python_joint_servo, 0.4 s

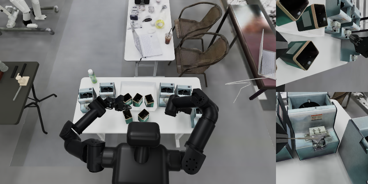R joints -110 -29 145 -108 89 -48 34, 487 -280 155, 54 -27 -80, -78 20 -59, 2. L joints -28 51 -46 -101 25 19 -54, 425 104 175, 4 -81 -59, -100 -5 0, 0. Camera -109 6 1426, 48 3 -88, 4 -100 -1
right.servo_j([-1.926, -0.502, 2.522, -1.884, 1.555, -0.839, 0.594])
right.gripper.move(0.002)
left.servo_j([-0.497, 0.888, -0.798, -1.771, 0.443, 0.334, -0.948])
left.gripper.move(0.000)

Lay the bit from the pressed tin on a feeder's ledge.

right.servo_j([-1.908, -0.511, 2.654, -1.864, 1.804, -0.782, 0.479])
right.gripper.move(0.000)
left.servo_j([-0.502, 0.888, -0.796, -1.776, 0.444, 0.330, -0.947])
